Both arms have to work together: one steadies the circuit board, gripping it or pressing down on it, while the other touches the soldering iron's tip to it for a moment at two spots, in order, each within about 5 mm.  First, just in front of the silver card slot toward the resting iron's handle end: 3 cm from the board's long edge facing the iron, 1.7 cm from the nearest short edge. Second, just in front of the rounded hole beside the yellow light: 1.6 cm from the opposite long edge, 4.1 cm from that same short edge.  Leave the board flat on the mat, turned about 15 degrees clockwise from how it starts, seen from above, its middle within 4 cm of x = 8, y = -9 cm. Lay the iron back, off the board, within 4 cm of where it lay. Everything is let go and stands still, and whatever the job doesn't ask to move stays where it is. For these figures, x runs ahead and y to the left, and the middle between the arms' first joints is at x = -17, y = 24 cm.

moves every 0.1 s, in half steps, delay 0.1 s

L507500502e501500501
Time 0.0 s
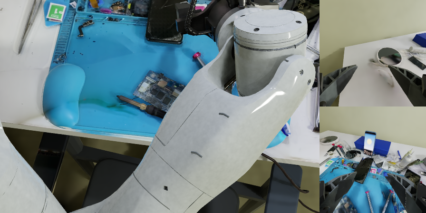C566 R522644359485560579598500519080e481626254 L354642420535559573589502455079e345636302

L530498505500506497500e503500506
L560496510503514494500e507500513
L591492514503520492500e509500519
L620490512502524490500e513500526
L644484509502528490500e516500532
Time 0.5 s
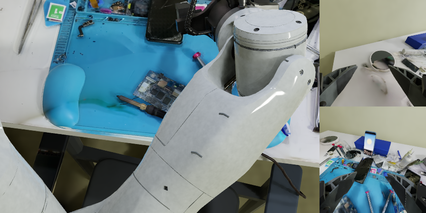C566 R522644359485560579598500519079e481626254 L367641422545556570584499446079e346636305

L667482501503534489500e518498535
L684478490503538489500e520496539
L696478474505542490500e522494542
L704476456503546492500e525492545
L706478438502548493500e526490546
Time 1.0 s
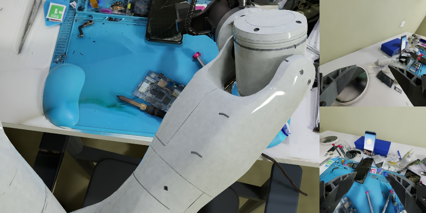C566 R522644359485560579598500519079e481626254 L411636419569549552563494422079e351635314

L701478420504548496500e525488548
L692486402504548499500e525486545
L679496387503548503500e525484545
L662508375503548506500e525482545
L641520367502546509500e524480543
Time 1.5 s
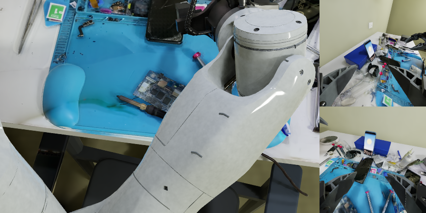C566 R522644359485560579598500519079e481626254 L459633396586547520526494404079e357632326

L619532363505542512500e521480540
L597542367505540514500e521480538
L576554370505538517500e521478538
L554560382506534519500e518478535
L535566394506530519500e516480529
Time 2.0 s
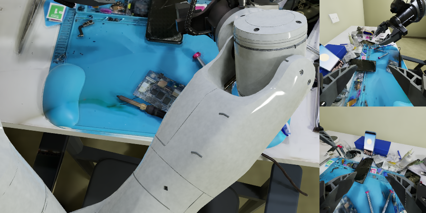C566 R522644359485560579598500519079e481626254 L485642363582556492491498400079e363627335

L522566409505526517500e514482527
L510564425506522516500e513482523
L502558441508518514500e511484520
L498548453505514512500e509488516
L496536469504510510500e508490512
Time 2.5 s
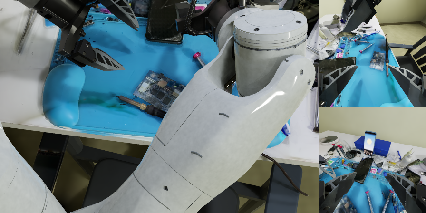C566 R522644359485560579598500519079e481626254 L489658343571568479472500404079e366623341

L498522483503506506500e505494506
L500508494e503498503
hold
hold
hold
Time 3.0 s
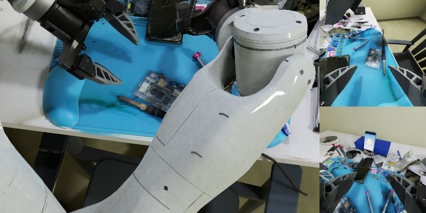C566 R522644359485560579598500519079e481626253 L488661340567570478468500405079e366622343

hold
R500504489499492499460
R498508477497486497460
R502518452493474495462
R498526433492462494481e550446451
R505532422489458494492e560434447
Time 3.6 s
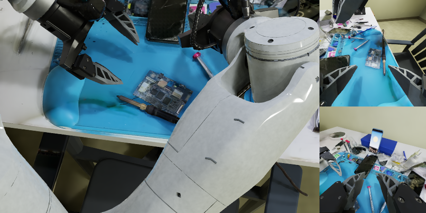C566 R521646352472561574593497538029e486621249 L488661340567570478468500405079e366622343

R503538415485456492500
R505534417486456491500
R503530418489456491500e546438474
R503530421490456493500e548432475
R501536415486456494500
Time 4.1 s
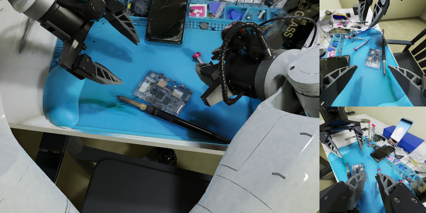C566 R521652334452569554572495569028e498608242 L488661340567570478468500405079e366622343

R498536418486456494500
R497532423488458492500e546424491
R493542439489468494500e537436493
R488554454489476497500
R484546477494488500500
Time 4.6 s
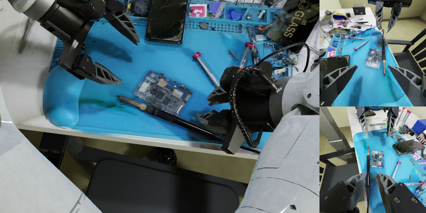C566 R520661317442576529543498590028e507594240 L488661340567570478468500405079e366622343

R487534495
R494518503e514474503
R497508500e517472504
R500504492
R499502496
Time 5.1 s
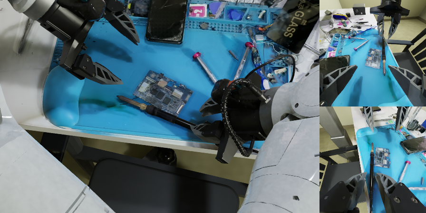C566 R518667316441577527541499591028e509590241 L488661340567570478468500405079e366622343

hold
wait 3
R494506503
R491514505
R483526511e519476512
R477532516e523472517
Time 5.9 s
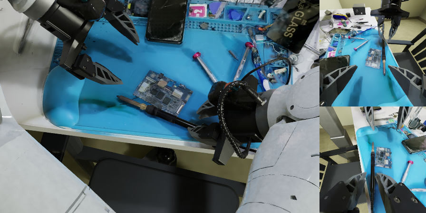C566 R517669317442576527541499591028e510590241 L488661340567570478468500405079e366622343

R477534502494496500500
R479532503
R488524508
R494518505
R498512504
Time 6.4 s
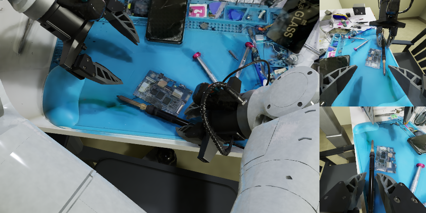C566 R512676319441577526540500592028e513587244 L488661340567570478468500405079e366622343

R500508503
Re507490505
Re506490503
R499502496
hold
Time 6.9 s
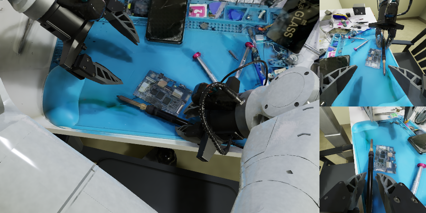C566 R512678319441577526540500592028e514587245 L488661340567570478468500405079e366622343

hold
hold
R499500499500500500472
R499500499500500500472
R503500500500500500485
R503500500500500500488
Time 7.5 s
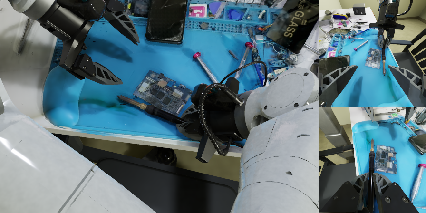C566 R511678319441577526540500592012e514587245 L488661340567570478468500405079e366622343

R501500501500500500488
R500500500500500500488
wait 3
R501498501
R504490499500500497490
R507480499499500496490
R514462503495500486490 L501504499
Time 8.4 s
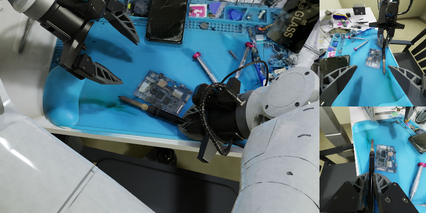C566 R512677319442578525540500592012e514586245 L488661340567570478468500405079e367622342

R522450507491500476490 L506508497
R528438512487498466490 L514520495
R529438511485498460490 L520532492
R529434514485498460490 L523542490
R529434514485498460490e512468508 L523544490
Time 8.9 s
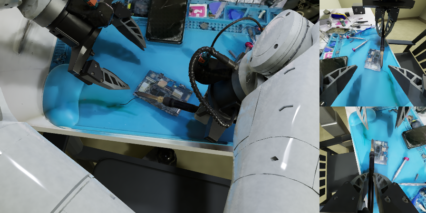C566 R520665320466593514541501591012e513581242 L492665339568570477468500405079e369622341

R532434517485496460490 L523542490
R531434513483496458490 L520540492
R525442512486496464490 L513534493
R519450515488496470490 L507528496
R512470510494498481490 L506522497
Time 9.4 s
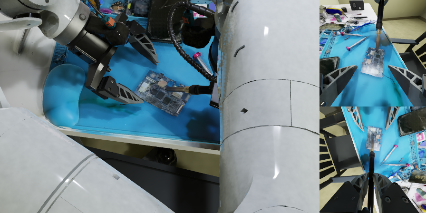C566 R528650322500600499541501591012e517575245 L497674337568570477468500405079e375623338

R502484509499496493490 L504520499
R500494500 L503514500
R499496501 L501510499
L501506499
hold
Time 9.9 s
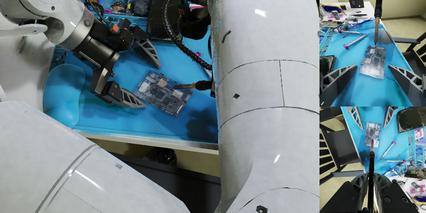C566 R529647322506600497540500591012e518573247 L498678336567570477468500405079e376623337

hold
hold
hold
hold
hold
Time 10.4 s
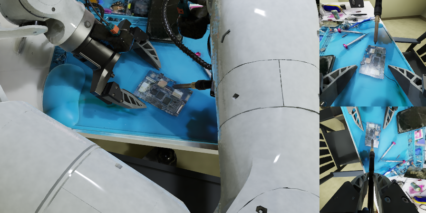C566 R529647323506600497540500592012e518573247 L498678336567570477468500405079e376623337

hold
hold
hold
L500500500500500500471
L500500500500500500471
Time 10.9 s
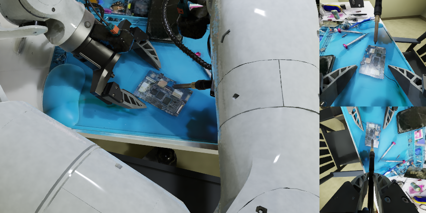C566 R529647323506600497540500592012e518573247 L498678336567570478468500405073e376623337

L500500500500500500483
L500500500500500500487
L500500500500500500487
L500500500500500500487
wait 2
L501500501
L500500503
L500500506500508500490
L500500511500512500490
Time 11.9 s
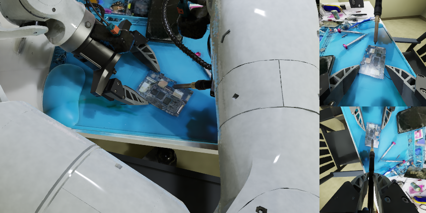C566 R529647323506600497540500592012e518573247 L498678336567570477467500406064e377623337

L499500517501514501490
L499500514501516501490
L501500516500518500490
L501500516499518501490
L501502518500514503490
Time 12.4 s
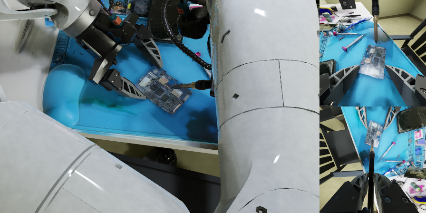C566 R529647323506600497540500592012e518573247 L498678339563570467454500411064e381618342

L502500517501514501490
L500500511500510500490
L500500508500506500490
hold
hold
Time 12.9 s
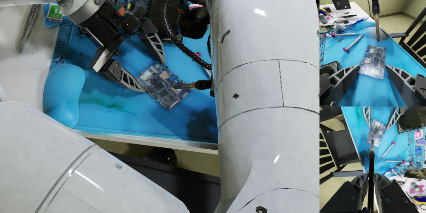C566 R529647323506600497540500592012e518573247 L499678342560570462446500416064e385614344

hold
hold
R501508501
R501518501
R501532501
R500538500
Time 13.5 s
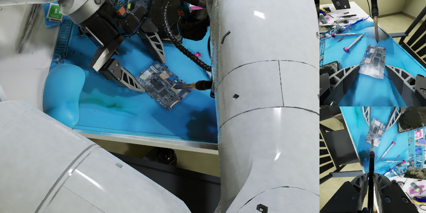C566 R530649323507600498540499592012e518573248 L499678342560570461446500416064e386613344

R500534497
R500526497
R501518499
R501512499
R501510499
